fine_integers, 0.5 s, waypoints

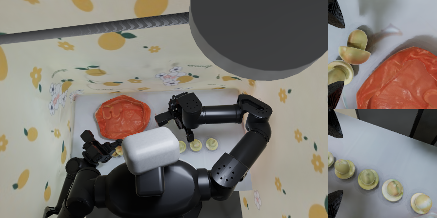R 234 -154 180, -43 -8 -90, 82 37 -43, 92. L 204 207 70, 15 -25 -96, 62 -73 29, 92. Camera 6 -47 1377, 30 -1 -95, -7 -100 -1
23394,-15450,17964,-15362,-23166,4521,9216,20363,20671,6956,26799,9718,869,9240

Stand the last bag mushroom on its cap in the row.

23403,-15445,17969,-15370,-23169,4500,9202,18976,22598,7078,21753,15555,426,6610
